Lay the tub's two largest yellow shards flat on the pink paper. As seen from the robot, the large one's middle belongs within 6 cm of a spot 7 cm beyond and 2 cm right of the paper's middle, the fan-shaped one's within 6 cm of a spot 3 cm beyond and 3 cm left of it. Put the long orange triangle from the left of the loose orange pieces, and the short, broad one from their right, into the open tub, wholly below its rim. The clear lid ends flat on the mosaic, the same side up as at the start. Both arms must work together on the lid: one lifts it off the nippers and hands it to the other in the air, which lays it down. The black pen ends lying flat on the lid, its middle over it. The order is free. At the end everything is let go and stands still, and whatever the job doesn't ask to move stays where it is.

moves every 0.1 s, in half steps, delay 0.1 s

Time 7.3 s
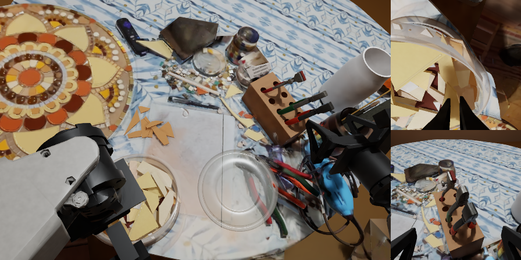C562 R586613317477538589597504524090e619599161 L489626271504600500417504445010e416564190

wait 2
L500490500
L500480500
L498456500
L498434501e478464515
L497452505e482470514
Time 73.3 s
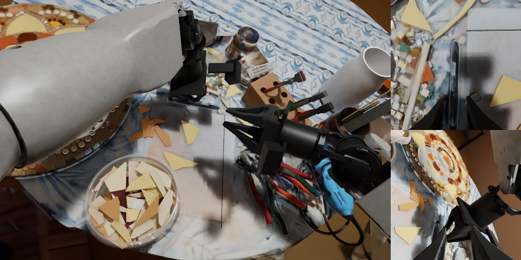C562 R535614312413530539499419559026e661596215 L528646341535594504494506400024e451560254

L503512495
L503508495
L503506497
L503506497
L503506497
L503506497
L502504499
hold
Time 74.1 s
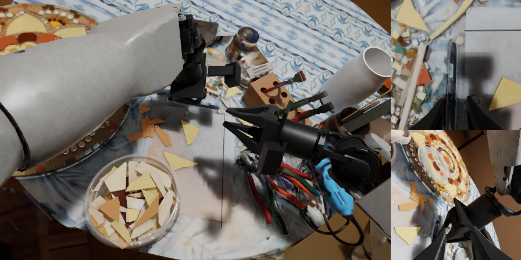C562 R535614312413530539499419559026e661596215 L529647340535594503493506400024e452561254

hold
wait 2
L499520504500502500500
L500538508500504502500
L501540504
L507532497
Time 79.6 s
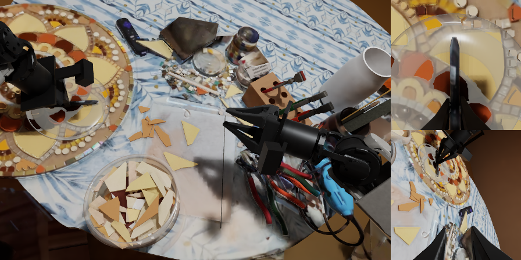C562 R535614312413530539499419559026e661596215 L459653331532594511520505402021e422553229

L503498505
L503498503
L503500503
hold
L502492500
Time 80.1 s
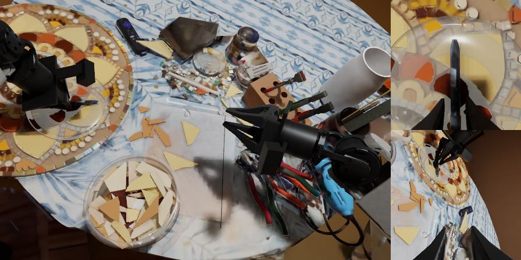C562 R535614312413530539499419559026e661596215 L459653332532594511519505402022e422553230

L500484500
L496460499
L498436500
L490412506502500499518
L488402509504498499517
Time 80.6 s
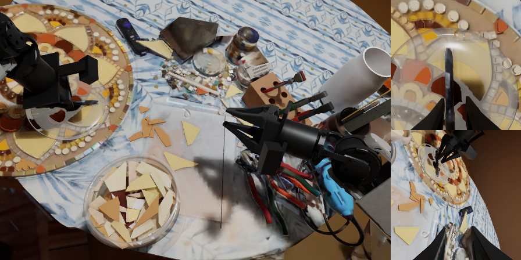C562 R535614312413530539499419559026e661596215 L461644330533594510519504402029e420550228

L490438506502498500510
L494476501
L497500497
L499508494
L499504496
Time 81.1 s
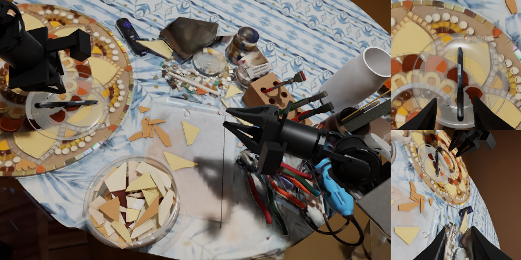C562 R535614312413530539499419559026e661596215 L459634332532594512519506402038e417546227

L501502496
hold
hold
hold
hold
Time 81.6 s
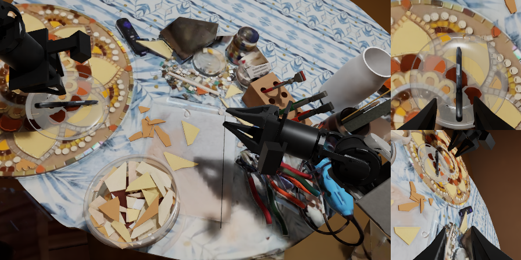C562 R535614312413530539499419559026e661596215 L459635332532594512519506402038e417546227

hold
hold
hold
hold
hold
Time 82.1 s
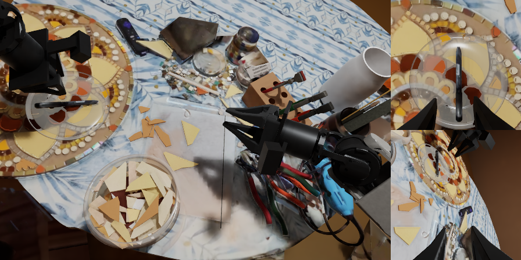C562 R535614312413530539499419559026e661596215 L459635332532594512520505402038e417546227

hold
hold
hold
hold
hold
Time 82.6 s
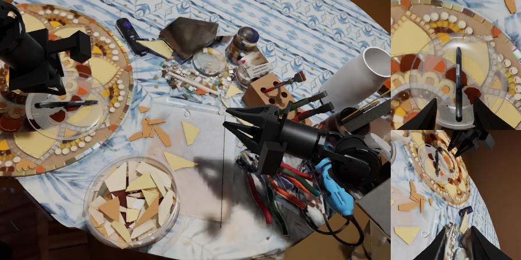C562 R535614312413530539499419559026e661596215 L459635332532594512520505402038e417546227

done
